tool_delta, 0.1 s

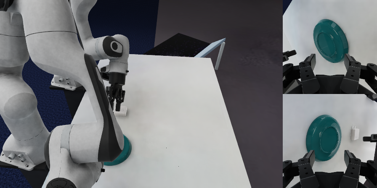R -145 665 440, 6 68 73, 5 -74 67, 54. L -120 671 690, -8 69 -72, 38 69 62, 53. Camera 792, 0 65 76, 100 0 0

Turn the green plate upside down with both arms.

R500497500501499501501 L501502498500500501500
